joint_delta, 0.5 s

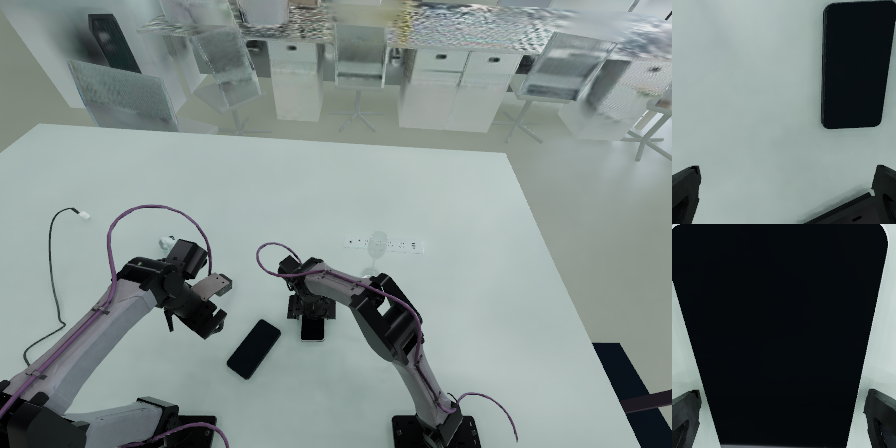R joints 46 130 95 -57 0 46, 292 -7 15, -1 -1 -100, -1 -100 1, 84. L joints -14 76 65 -73 2 19, 223 247 171, 9 -7 -99, -56 -83 1, 89. Camera -63 -58 882, 64 -2 -77, 0 -100 2

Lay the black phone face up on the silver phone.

R463343444403504461505 L297608434619475293501
